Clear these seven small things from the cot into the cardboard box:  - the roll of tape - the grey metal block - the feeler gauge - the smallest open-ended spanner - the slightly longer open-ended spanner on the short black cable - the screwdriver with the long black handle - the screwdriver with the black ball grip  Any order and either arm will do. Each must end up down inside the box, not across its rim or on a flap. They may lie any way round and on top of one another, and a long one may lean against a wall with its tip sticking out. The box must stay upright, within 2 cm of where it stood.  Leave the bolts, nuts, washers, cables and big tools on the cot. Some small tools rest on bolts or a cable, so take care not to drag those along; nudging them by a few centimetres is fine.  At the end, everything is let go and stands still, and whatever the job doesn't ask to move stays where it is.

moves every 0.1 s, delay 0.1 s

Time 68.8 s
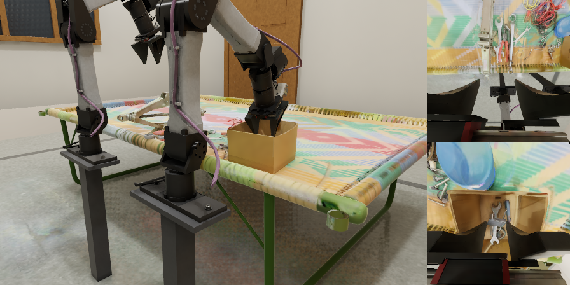C515 R535560468524588541586500448049 L442503538534589531568499427087

R505511499
R505503499
R506497500
R507495501
R507495501
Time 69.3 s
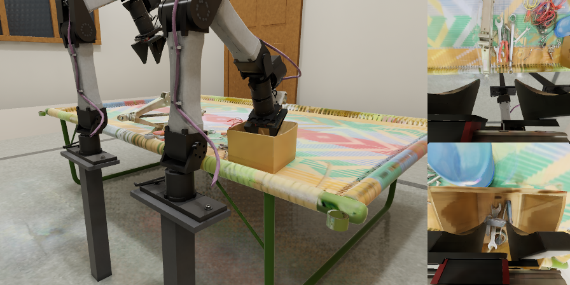C515 R535564467524588540586501448049 L442503538534589531568499427087

R507495501
R507495501
R507495501
R505495502
R503496503
R503496503
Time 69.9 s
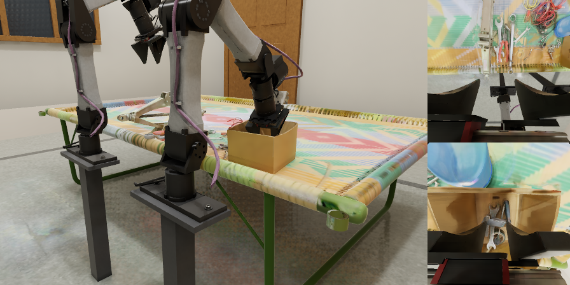C515 R536564467524588541585501448049 L442503538534589531568499427087

R502496503
R502496503
R502496503
R502496503
R502496503
R502496503
R502496503
R502496503
R502496502
R503496502501500499514
R503496502501500499513
R503496502500500499511
R502495502
R502495502
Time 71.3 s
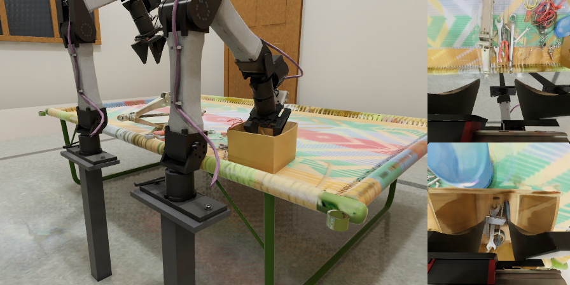C515 R536563467524588541585501448061 L442503538534589531568499427087

R501497501
R501481501
R501466500
R503441502
R503423503503500497500
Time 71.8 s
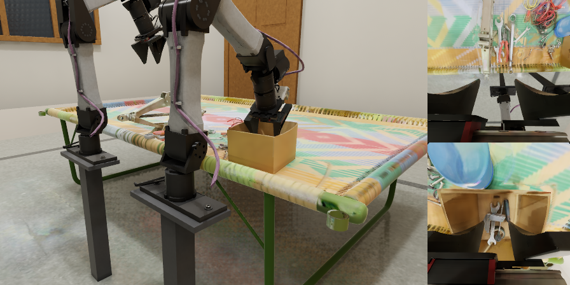C515 R536557466521590538585502448061 L442503538534589531568499427087

R494424521505503495473
R484434537506506494473
R467463552504511497485
R459486560502516500500
R458505562500521502500
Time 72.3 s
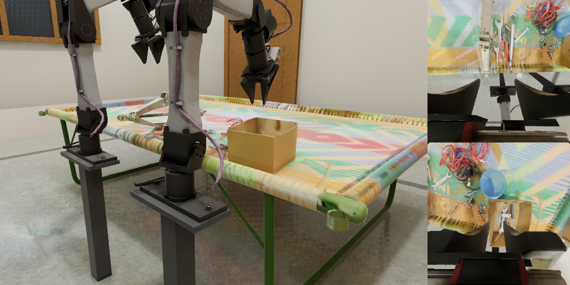C515 R527532484526585545585502448034 L442503538534589531568499427087

R460510561500524501500
R462513560501527499500
R464515561503528498500
R466525559503529498500
R468533557504530497500
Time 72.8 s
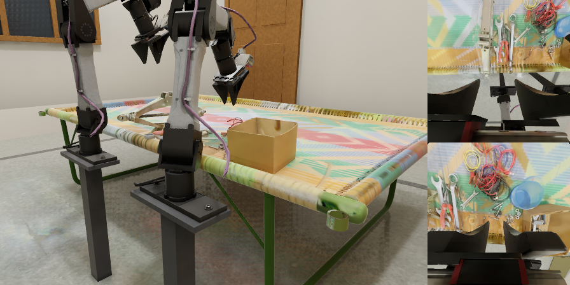C515 R508540512532586539572504431034 L442503538534589531568499427087

R469539554504531497500
R469541554504531496500
R474540549505529495500
R478539545506527495500
R488532529506521495500
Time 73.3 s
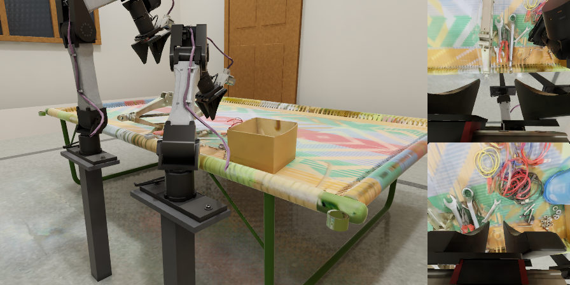C515 R493558534543586527550503413034 L442503538534589531568499427087

R496527518506515495500
R502514506504510495500
R504504503503507495500
R503504499501505495500
R502504498500503496500
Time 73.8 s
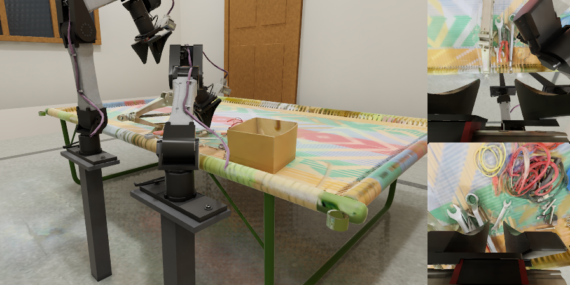C515 R492564539547584527540507409034 L442503538534589531568499427087

R502505497499503496500
R501505495498502496500
R501504496498502496500
R502504496498502496500
R502504496499502496500
R501504496499502496500
R501504495498502496500
R501501495498502496500
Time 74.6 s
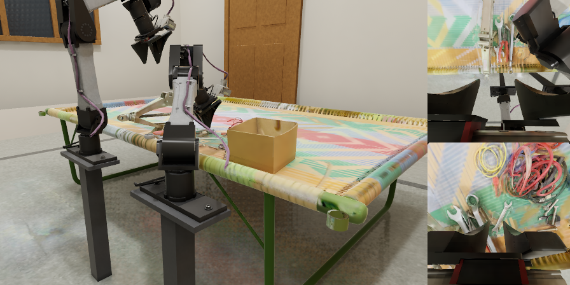C515 R492565539547584527540508408034 L442503538534589531568499427087

R501500496499502496500
R501500497499502496500
R501500497499502496500
R501499497499502496500
R501499497500502496500
R501500498500502496500
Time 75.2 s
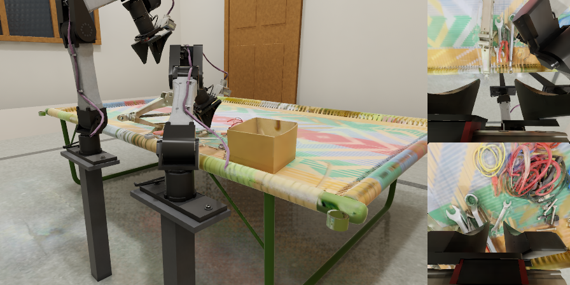C515 R492565539547584527540507408034 L442503538534589531568499427087

R501501497499502496500
R501500496499502496500
R501500497499502496500
R501500496499502496500
R502505495499503496500
R503510493499504496500
R504513490499505496500
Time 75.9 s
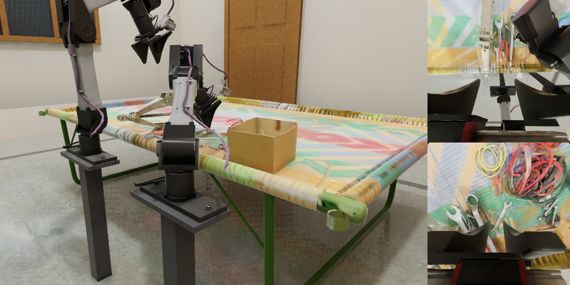C515 R492567539547584526539507408034 L442503538534589531568499427087

R505510489499505496500
R505501491501505496500
R505494495504504496500
R505497495503504496500
R504502493501504496500
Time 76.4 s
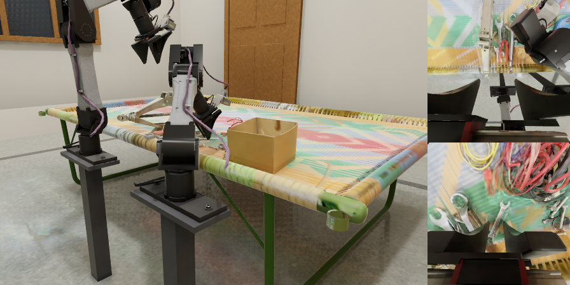C515 R492574537548584525537506407034 L442503538534589531568499427087

R504507493500504496500
R504512492500503496500
R504512491499503496500
R503512489497503497500
R502512489496503497500
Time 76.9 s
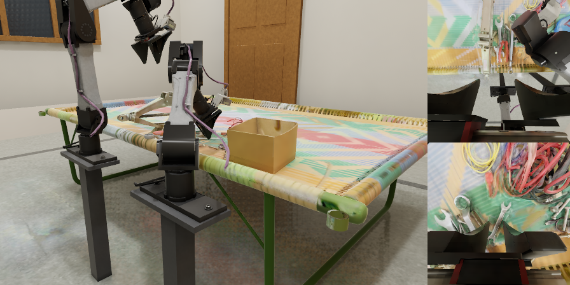C515 R493574538549583528537509407034 L442503538534589531568499427087

R502512489496503497500
R502512489496503497500
R502512489496503497500
R502512489496503497500
R502512489496503497500
R502512490496502498500
R502512490495501499500
R502512490495500499500
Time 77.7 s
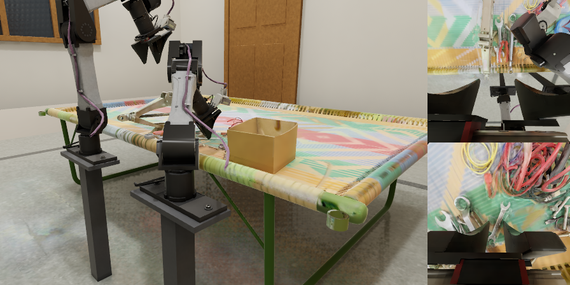C515 R493574538551581528535510407034 L442503538534589531568499427087

R501512491495500499500
R501512491495500499500
R501512491495500499500
R501512491495500499500
R502512491495500499500
R502512491495500499500
R501511492496500500500
R501511492496500500500
R500511492495500500500
R500511492495500500500
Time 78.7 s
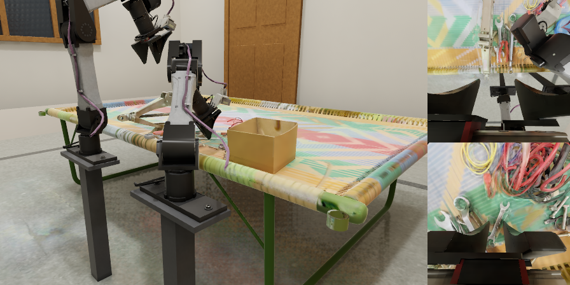C515 R493574537552581527535509407034 L442503538534589531568499427087

R500511494496500500500
R500511494496500500500
R500511494496500500500
R500511494496500500500
R500511494496500500500
R500511494496500500500
R500510495497499500500
R500510496497499500500
R500510495497499500500
R499510495497499501500
R499510495497499501500
R498510496497499501500
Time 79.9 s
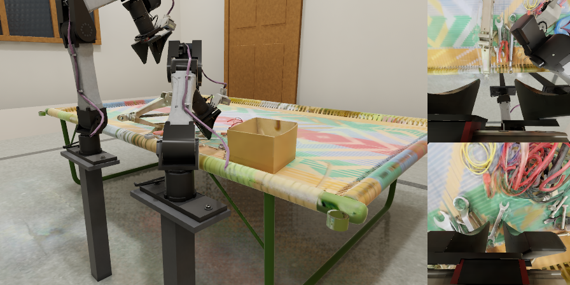C515 R493574537552581527534509407034 L442503538534589531568499427087

R498510496497499501466
R498511496497499501466
R497510499499499502485
R495510500499499503491
R495510500499499503491
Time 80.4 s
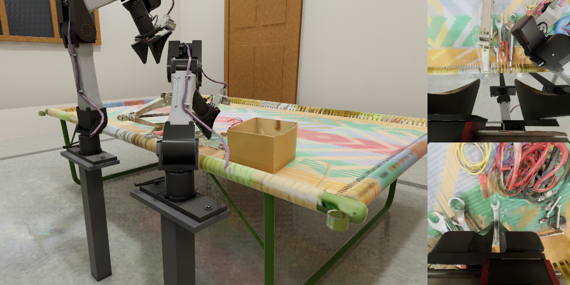C515 R494574535554581524534505406011 L442503538534589531568499427087

R495510501499499503491
R495510500499499503491
R495510501499499503491
R496510501499499503491
R496510500499499503491
R495510501499499503491
R495510500499499503491
R495510501499499503491
R496510500499499503491
R496510501499499503491
R495494503502499503491
R495478505506498502491
R497459505510498502491
R500441504512497502491
R509424490510494502491
R517409477509490502491
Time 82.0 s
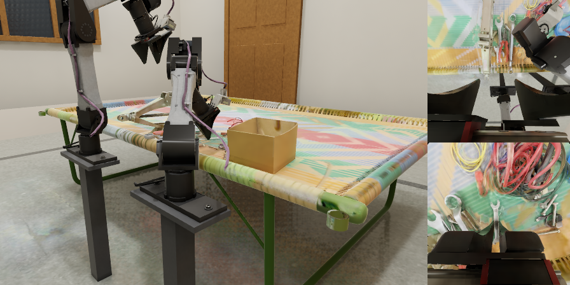C515 R493572531552582524536504407010 L442503538534589531568499427087

R528400463507488501491
R534401456504486500491
R534414449502484500491
R532427445500482500491
R533440440500481500491
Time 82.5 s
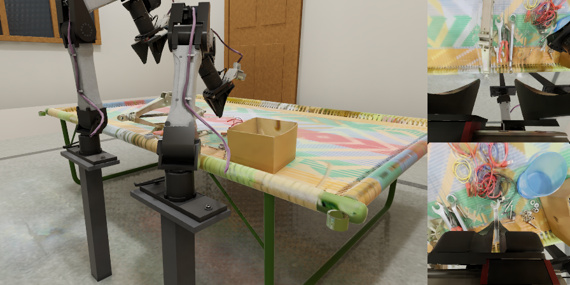C515 R507546510546585525546501411010 L442503538534589531568499427087

R534447438502480499491
R536457436504480498491
R536463437506479498491
R536469437506478498491
R536473437505477497491
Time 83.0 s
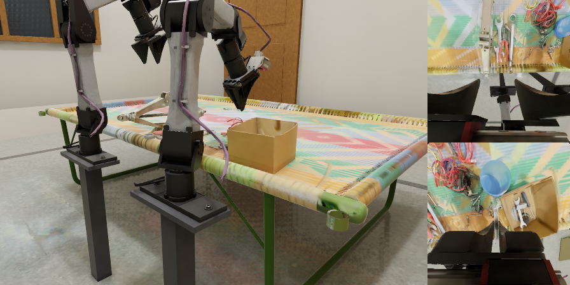C515 R523539479538589526559498419010 L442503538534589531568499427087

R531488448506478496491
R526503458507478495491
R513522479507481496491
R504534494506485496491
R499531505506489496491
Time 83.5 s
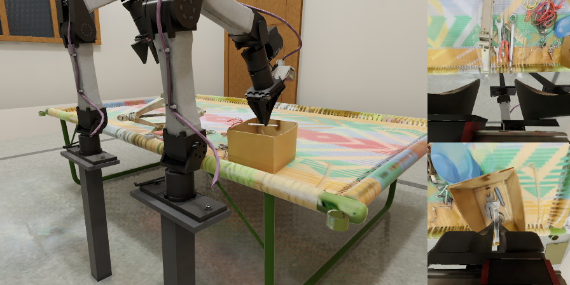C515 R534551459533589531570499429010 L442503538534589531568499427087

R499524507507492496491
R503514509507495495491
R503510509506496496491
R504500510506496496491
R503495508505497497491
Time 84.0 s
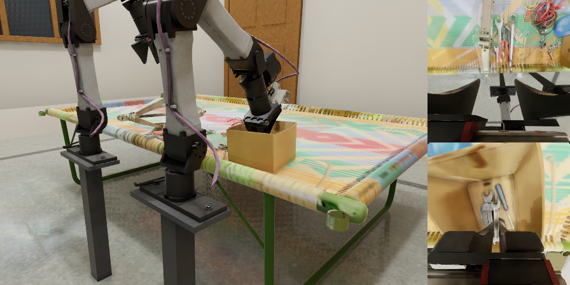C515 R533563459534587535573499432010 L442503538534589531568499427087

R501494506504497498491
R501493506503497498491
R501493506503497498491
R501493506504497498491
R502493506503497498491
R501493506503497498491
R501493506503497498491
R502493506504497498491
R502493505504497498491
R502493506503497498491
R501493506503497498491
R501493506503497498514
R502493506503497498514
R502492506504497498512
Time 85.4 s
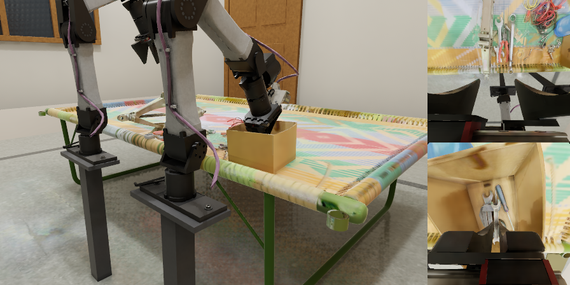C515 R533564459533588534573499432023 L442503538534589531568499427087

R503487508505497497500
R504470509505497497500
R504454509506497496500
R508427514508497494500
R513405519511497491500
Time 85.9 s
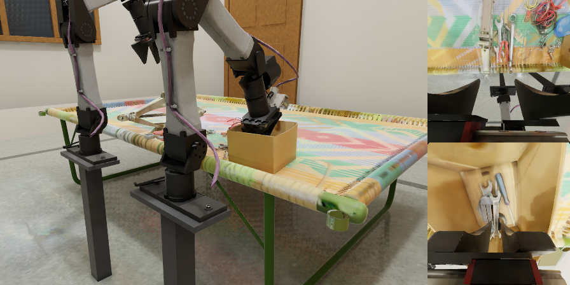C515 R529561455527593527573499432023 L442503538534589531568499427087

R510396513515492489537
R503400502517486488537
R495423493516483489520
R493441492516481489500
R495459498513485490500
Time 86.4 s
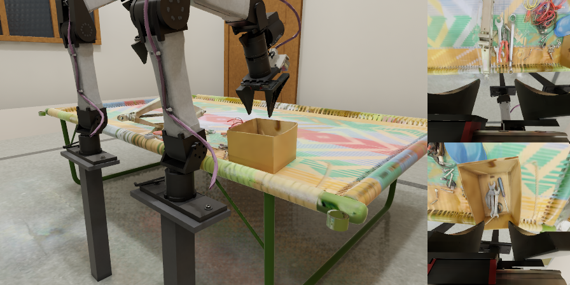C515 R528536452527589537580501440060 L442503538534589531568499427087

R499468504511489491500
R501474507509492493500
R502476506508495494500
R502476506508496494500
R502476507508497493500
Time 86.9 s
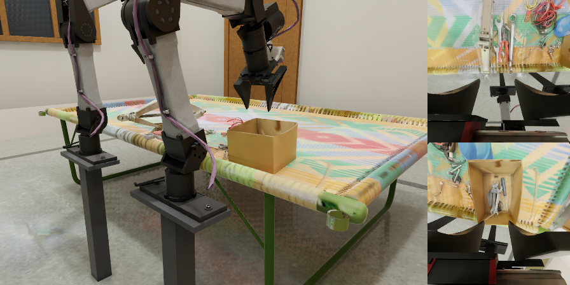C515 R527534451525588541584501445060 L442503538534589531568499427087

R503476507508497493500
R503476506508497493500
R503476506508497493500
R503476507508497493500
R503476507508497493500
R503476506508497493500
R503476506508497493500
R500500500500500500500
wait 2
R503490503503500497500
R503486504505500495500
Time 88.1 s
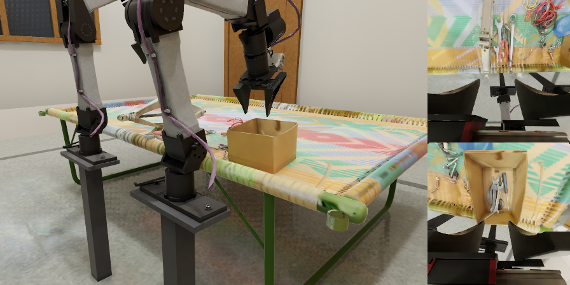C515 R526537450522590537584502446060 L442503538534589531568499427087

R503486503505500495500
R503486503505500496500
R503486503505500496500
R503486504505500495500
R503486503505500495500
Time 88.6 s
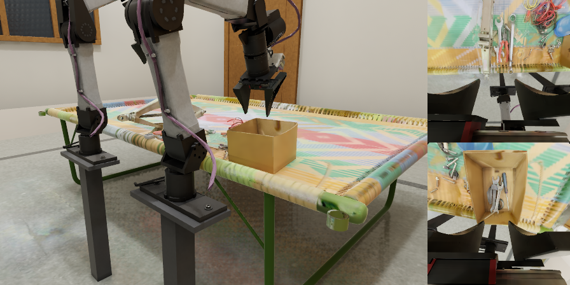C515 R526537450522590537584502446060 L442503538534589531568499427087

R503486503504500495500
R503486503505500495500
R503486503505500496500
R503486503505500496500
R503486504505500496500
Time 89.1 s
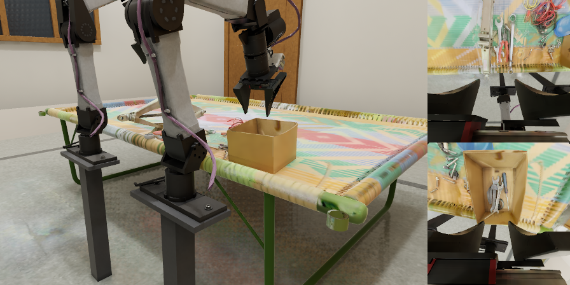C515 R526537450522590537584502446060 L442503538534589531568499427087

R503486503505500495500
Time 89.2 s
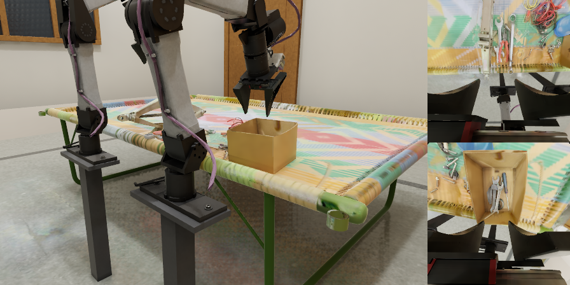C515 R526537450522590537584502446060 L442503538534589531568499427087

done
